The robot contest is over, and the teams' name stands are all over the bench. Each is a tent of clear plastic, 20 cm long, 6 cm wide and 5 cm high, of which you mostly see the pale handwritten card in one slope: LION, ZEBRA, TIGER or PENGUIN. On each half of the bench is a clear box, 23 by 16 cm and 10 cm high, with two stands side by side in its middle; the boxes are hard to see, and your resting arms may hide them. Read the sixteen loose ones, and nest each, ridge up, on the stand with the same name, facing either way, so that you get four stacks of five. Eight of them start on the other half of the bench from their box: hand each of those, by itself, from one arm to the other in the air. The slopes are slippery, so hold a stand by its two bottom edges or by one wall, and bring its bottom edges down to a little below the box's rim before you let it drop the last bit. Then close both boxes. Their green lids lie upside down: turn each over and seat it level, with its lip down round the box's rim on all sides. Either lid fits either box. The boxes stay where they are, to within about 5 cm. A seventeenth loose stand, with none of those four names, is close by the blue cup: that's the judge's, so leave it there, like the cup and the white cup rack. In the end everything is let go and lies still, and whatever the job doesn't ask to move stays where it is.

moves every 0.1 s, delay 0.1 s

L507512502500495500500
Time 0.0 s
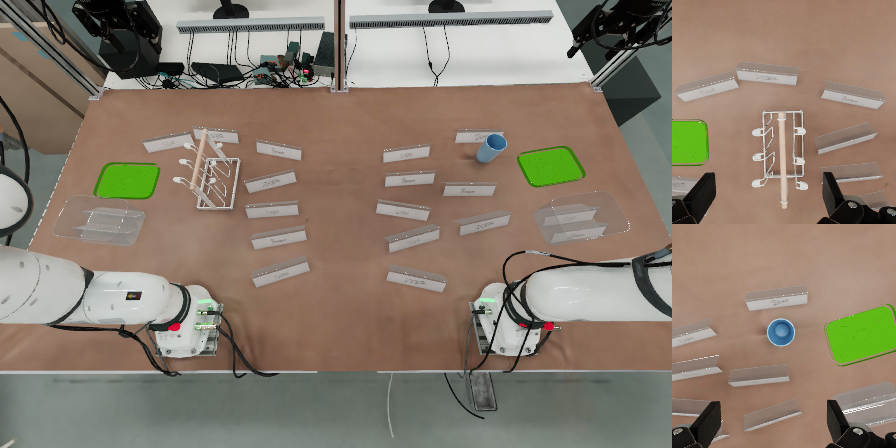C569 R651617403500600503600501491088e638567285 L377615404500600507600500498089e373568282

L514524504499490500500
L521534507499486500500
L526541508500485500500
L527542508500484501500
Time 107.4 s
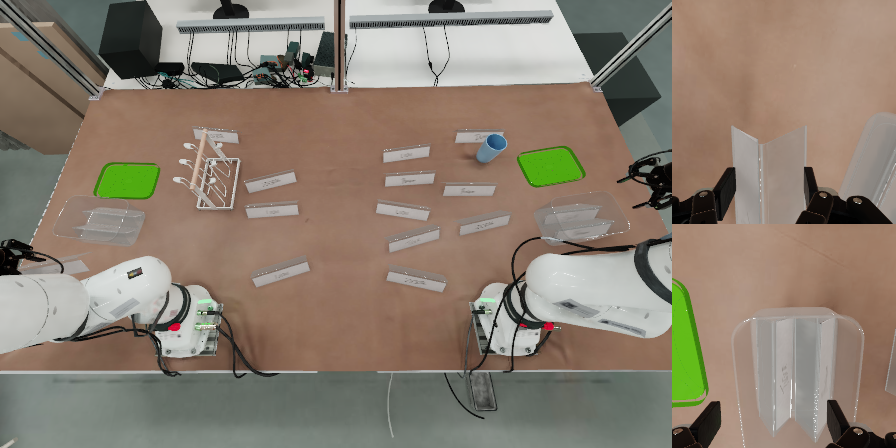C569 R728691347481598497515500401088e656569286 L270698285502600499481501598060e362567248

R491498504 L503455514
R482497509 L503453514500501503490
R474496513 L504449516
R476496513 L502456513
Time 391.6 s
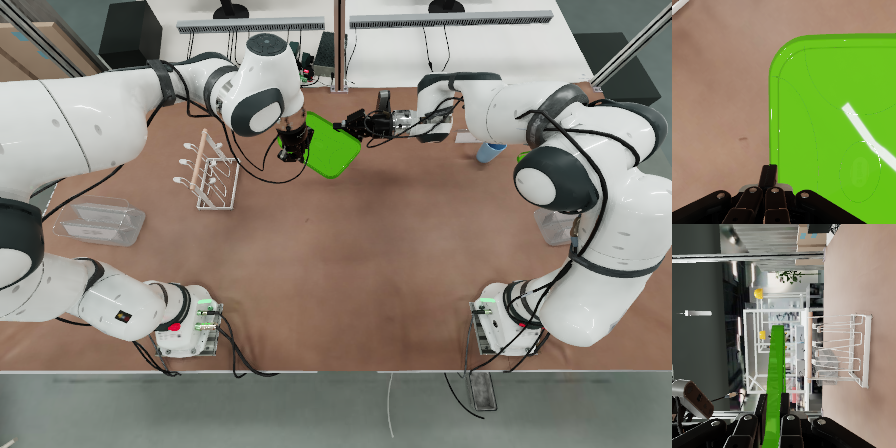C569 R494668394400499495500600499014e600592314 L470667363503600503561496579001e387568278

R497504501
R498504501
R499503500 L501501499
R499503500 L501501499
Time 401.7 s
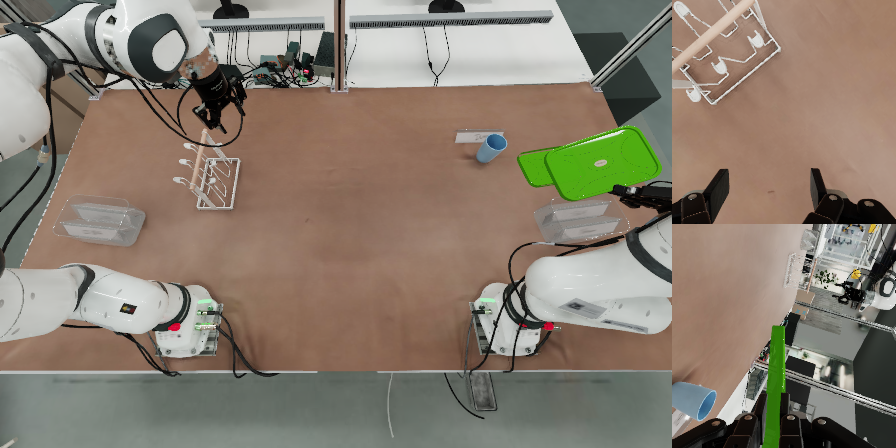C569 R689661337411516544473405481014e665575294 L424648380503600503562496579071e377565268

R538522488478501507490
R540527488477502508490
R541530489477503509490
R538528491479503508490
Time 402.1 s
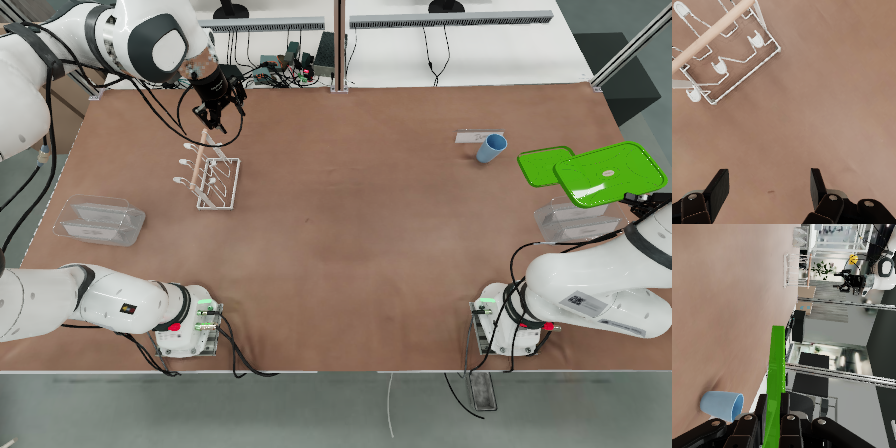C569 R699666333412519544479402500014e672581300 L424648380503600503562496579071e377565268

R539531492479505509490
R538533493480505509490
R536532494480505509490
R527525496485503507490
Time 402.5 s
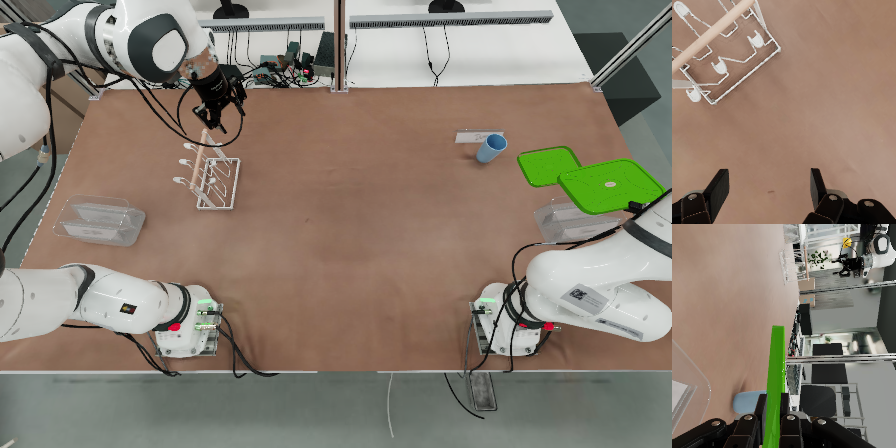C569 R708674330414521546486403518014e679589305 L424648380503600503562496579071e377565268

R521524498489502506490
R516523500491501505490
R513522501492501505490
R512521501492501504490
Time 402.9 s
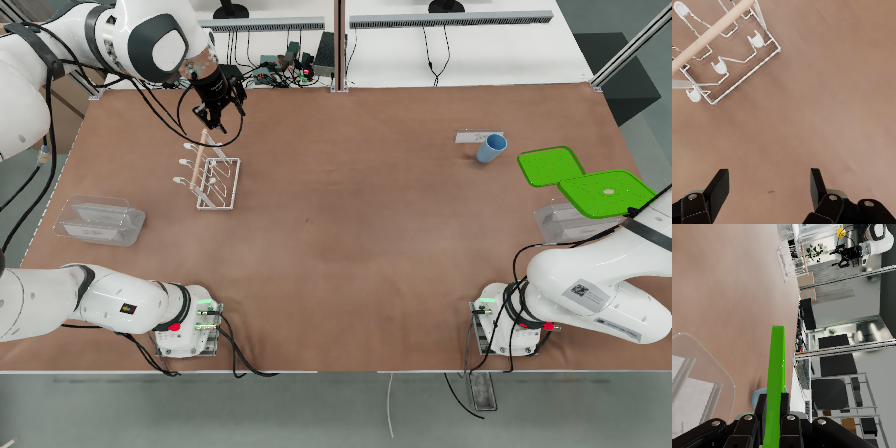C569 R712680329414521546490404526014e684595307 L424648380503600503562496579071e377565268

R512519501493501504490
R512517500494501503490
R512516500494501503490
R511516500494501503490
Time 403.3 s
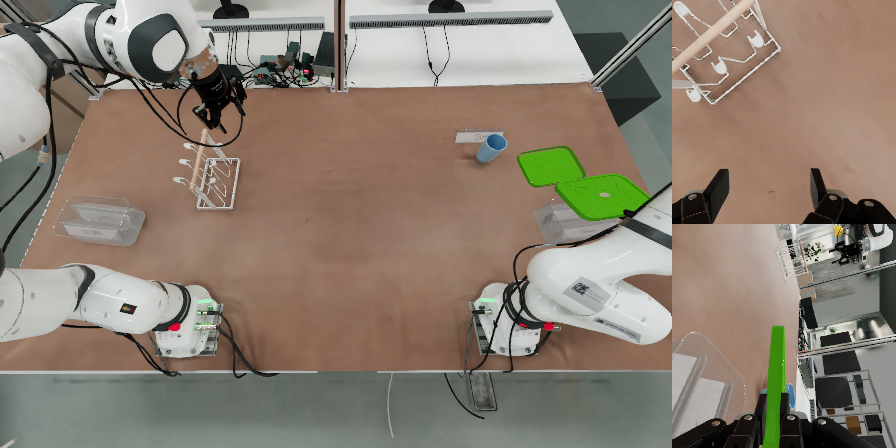C569 R714684329414521546492405529014e686598309 L424648380503600503562496579071e377565268

R511516501494501503490
R510515501494501503490
R509512501495500503490
R509510501495500502490
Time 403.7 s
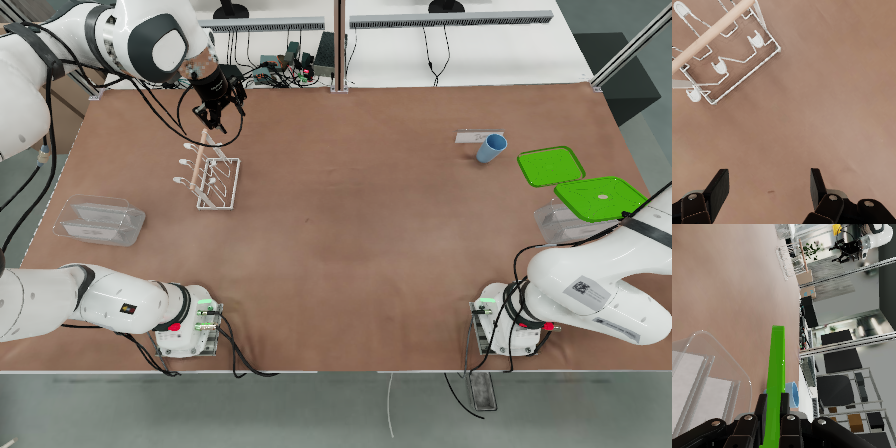C569 R714686328414521547493405530014e687600309 L424648380503600503562496579071e377565268

R508508502495500502490
R508507502496500502490
R508507502496501502490
R506507501497500502490
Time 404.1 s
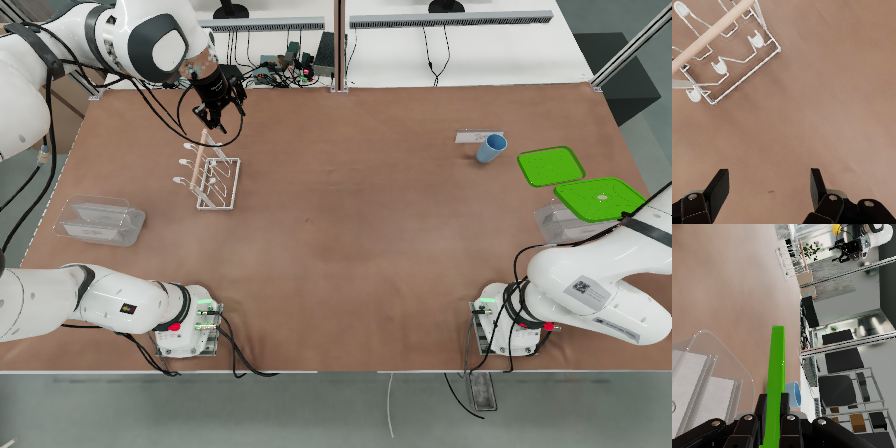C569 R715687329414522546493405532014e688601309 L424648380503600503562496579071e377565268

R504505500
R502503500
hold
hold
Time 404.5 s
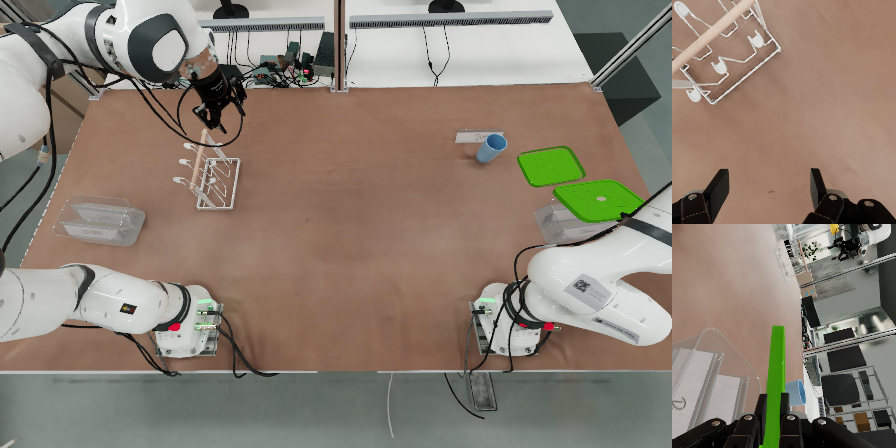C569 R717689329414521546495406534014e689603310 L424648380503600503562496579071e377565268

R499497500
R499497500
R499498500
hold
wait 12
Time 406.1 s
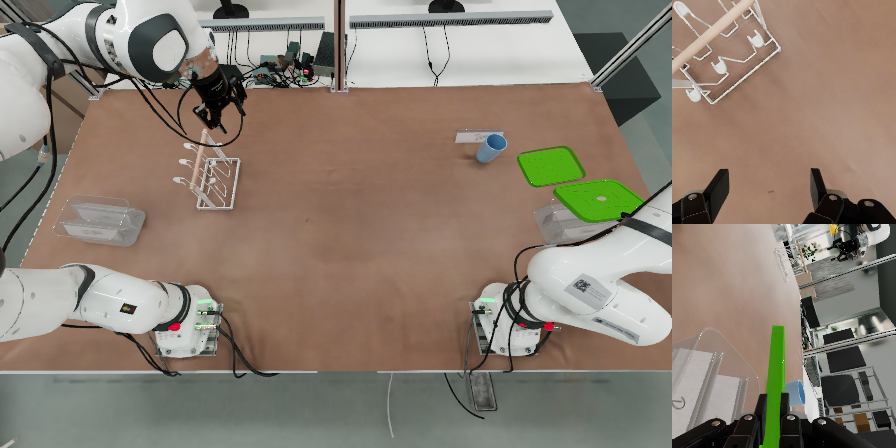C569 R717688329413521545495406534014e689603310 L424648380503600503562496579071e377565268

hold
hold
hold
hold
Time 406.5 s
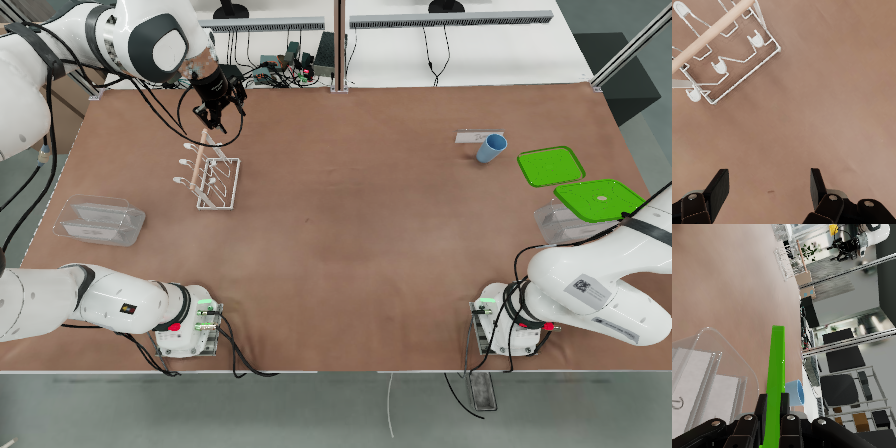C569 R717688329414521546495406533014e689603310 L424648380503600503562496579071e377565268

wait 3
R501511498500500499490
R502522496500500498490
R503527492
R503530488501500498490
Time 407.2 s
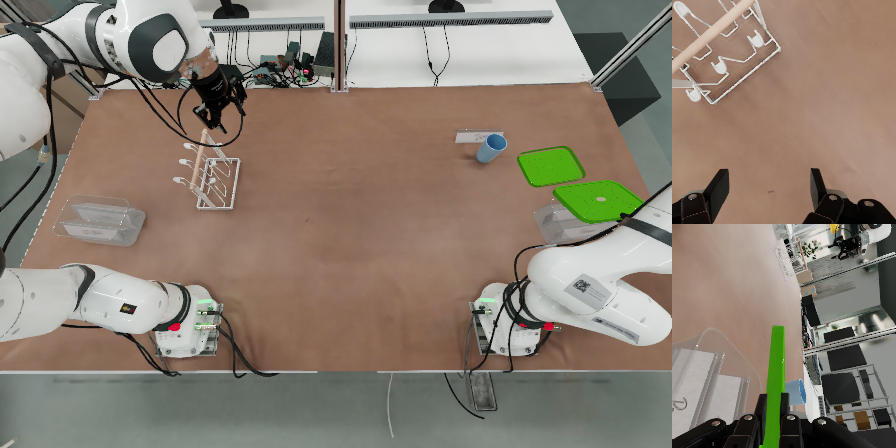C569 R717690328414522546495406534014e689603309 L424648380503600503562496579071e377565268

R504526484
R504522481
R504521482504498500490
R503520483506497500490
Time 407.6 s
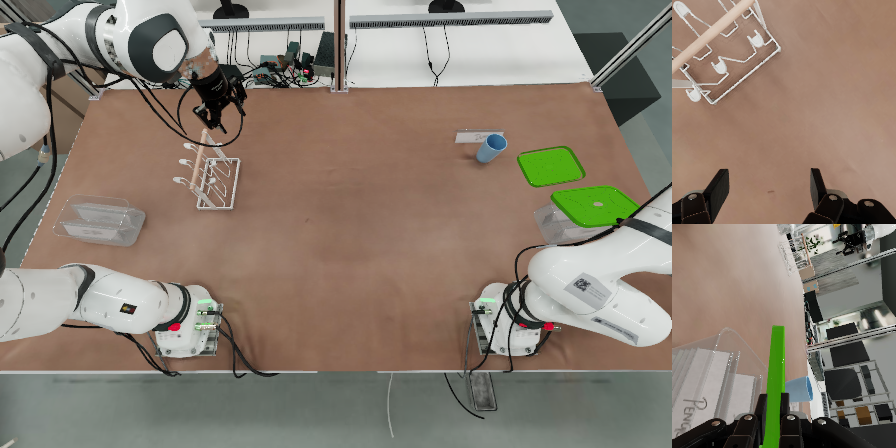C569 R717694325415523548494406534014e691604309 L424648380503600503562496579071e377565268

R502518487506497500490
R502518488506496500490
R502518489506496501490
R502518490505496501490
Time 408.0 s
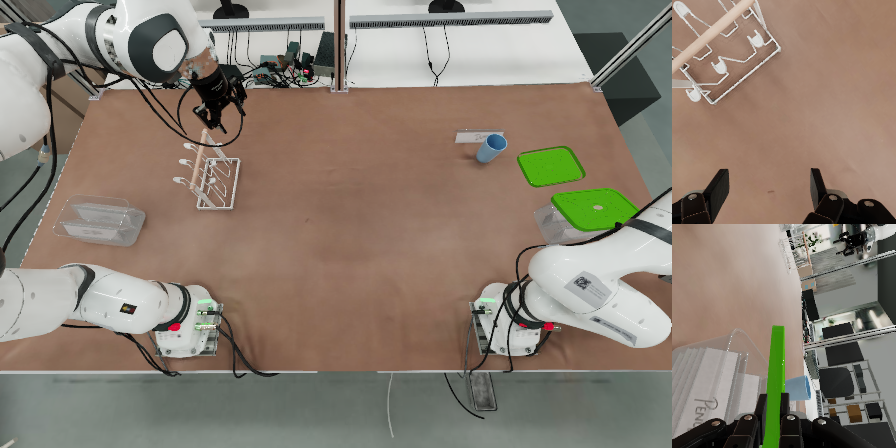C569 R717696323416520550494405529014e693606308 L424648380503600503562496579071e377565268

R503518489506496501490
R504519489506496501490
R505517490506496501490
R505515491504496501490
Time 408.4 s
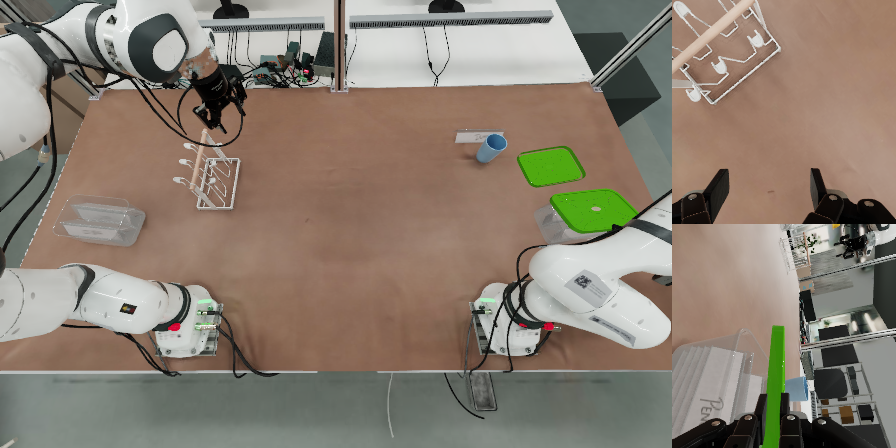C569 R717698322416518551494403525014e695608307 L424648380503600503562496579071e377565268

R504513492503496501490
R504511492502496501490
R504509493502496501490
R504509493502496501490
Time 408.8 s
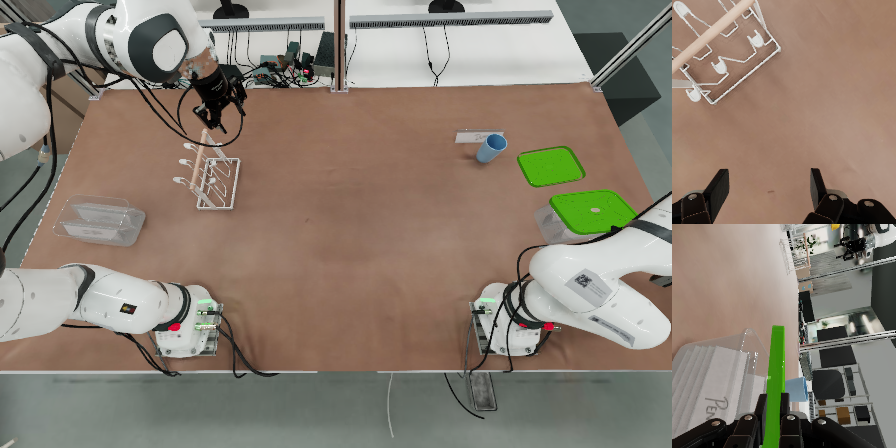C569 R717699322416517551494403524014e696609307 L424648380503600503562496579071e377565268

R503509493502496501490
R502508494501497501490
R501506495
R500503497
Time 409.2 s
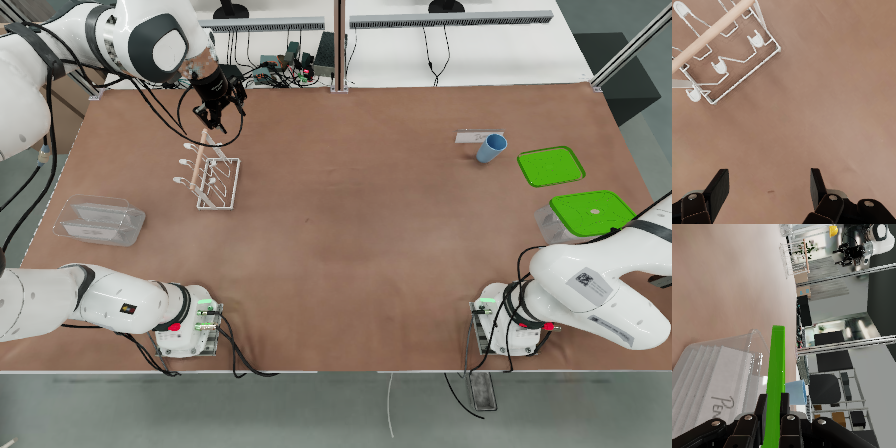C569 R718701321414515550495402521014e698613307 L424648380503600503562496579071e377565268

R500502498
hold
hold
hold
R499501499498500499514
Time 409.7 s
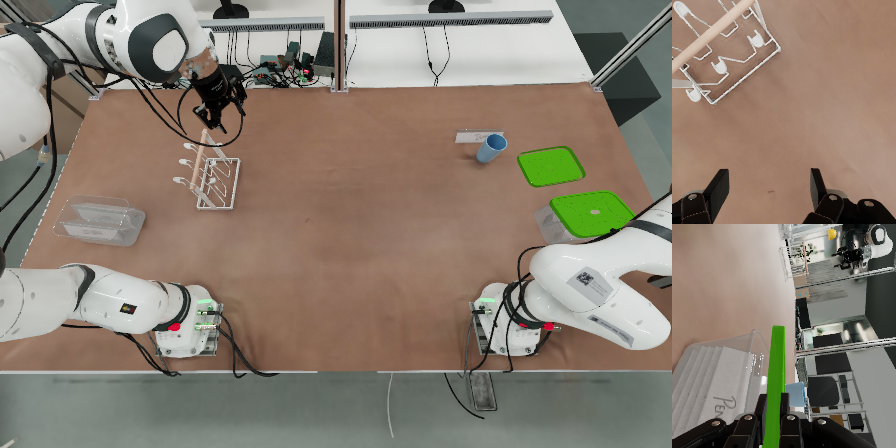C569 R718702320414514549495402520014e699614307 L424648380503600503562496579071e377565268

R499501499498500499508
R499500500498500499508
R500499501
R499496504
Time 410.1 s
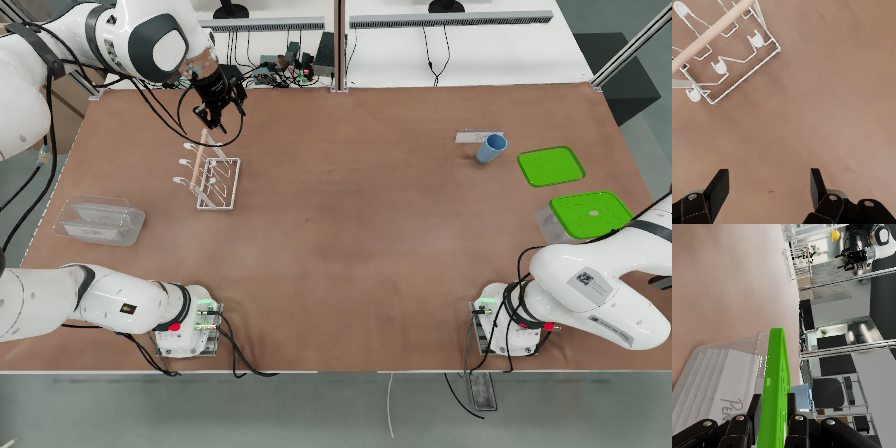C569 R718703319414516548494403522023e699614307 L424648380503600503562496579071e377565268

R499495504
R499495504
R499495504
R499495504
R499495504
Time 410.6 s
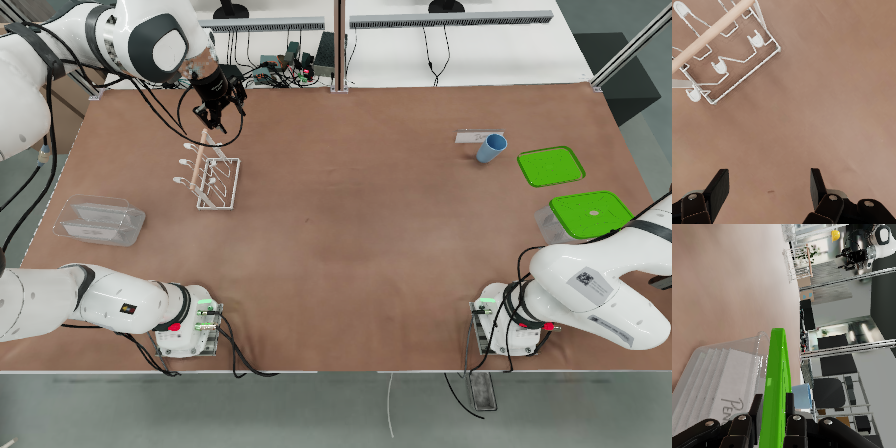C569 R718703319414517548494403523022e699614307 L424648380503600503562496579071e377565268

R499496503
R499497502
R498498501
R498499501
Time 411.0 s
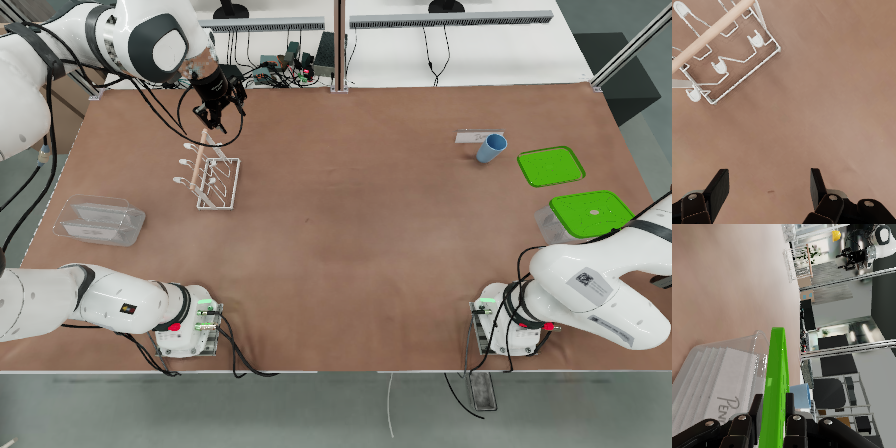C569 R719702320414517547494403523022e698613307 L424648380503600503562496579071e377565268

R500499497
R501499492
R503499488
R503499485
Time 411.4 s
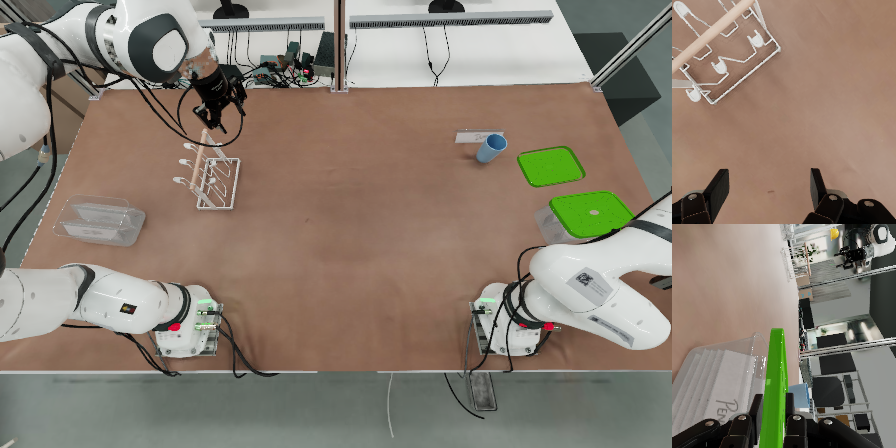C569 R718701319414516548495403523022e698613307 L424648380503600503562496579071e377565268

R503499483
R503499480
R503495475
R503491471503498500500
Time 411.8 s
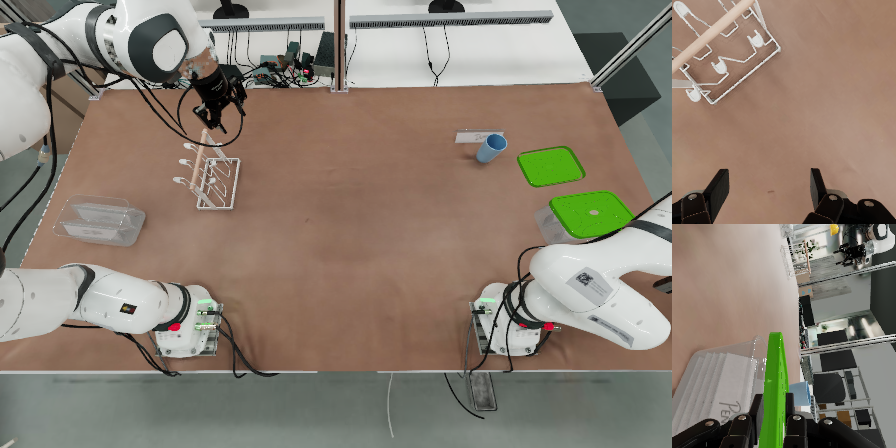C569 R719701316415517550495403524022e699613306 L424648380503600503562496579071e377565268

R504485466503498500500
R505480463503498499500
R505484471503498499500
R505489481503497499500
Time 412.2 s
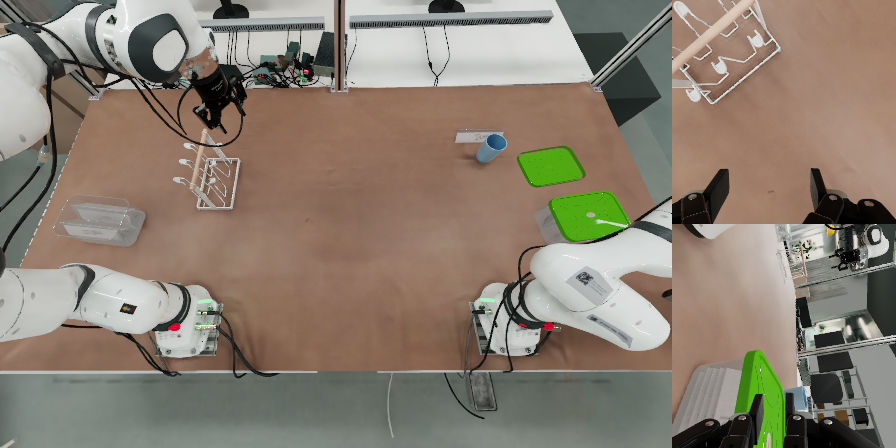C569 R720697309415516550496403524022e700612303 L424648380503600503562496579071e377565268

R503495489502497499500
R501500493502496499500
R500502493502496499500
R500502493502496499500
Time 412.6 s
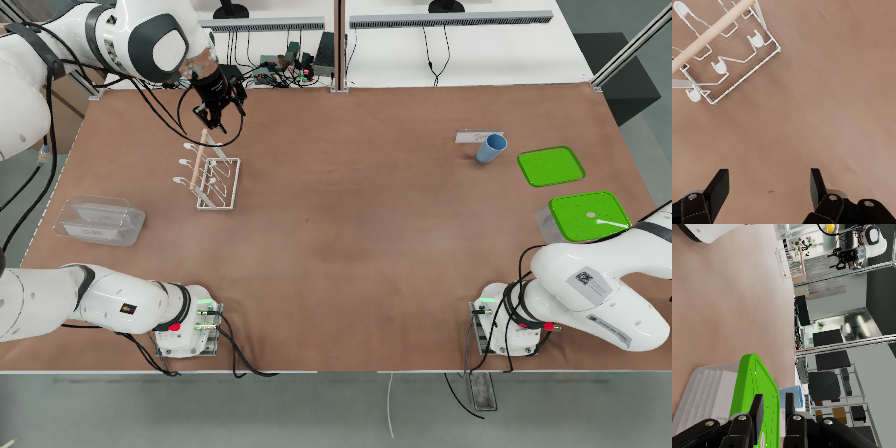C569 R720694306416516551496403523022e700610301 L424648380503600503562496579071e377565268

R501502495502496499500
R503502496501497499500
R503502497
R503502497
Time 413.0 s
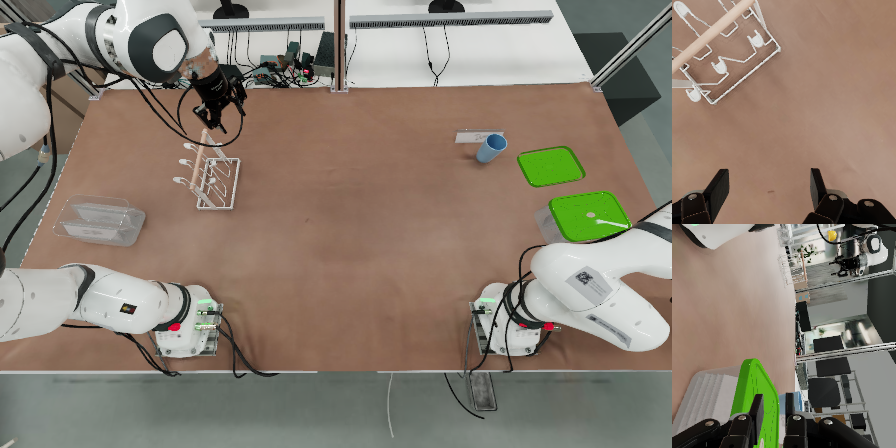C569 R720694306414516549495403522022e700610301 L424648380503600503562496579071e377565268

R502502498
R501502498
R500503499
R500502500
